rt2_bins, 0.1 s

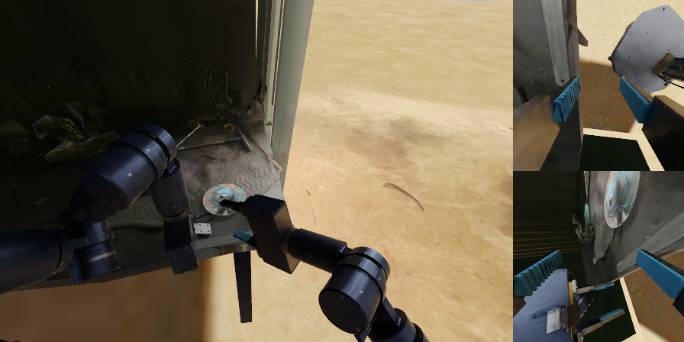R 483 159 98, 37 86 -34, -13 -31 -94, 91. L 391 229 57, 0 -1 -100, -86 -51 1, 48. Base. Head 14 41. Camera 146 21 563, 73 18 -66, 24 -97 0

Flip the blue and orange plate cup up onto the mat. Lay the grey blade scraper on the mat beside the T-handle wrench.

0 128 128 128 128 128 128 2 128 128 128 128 128 128 123 132 129 127 128 128
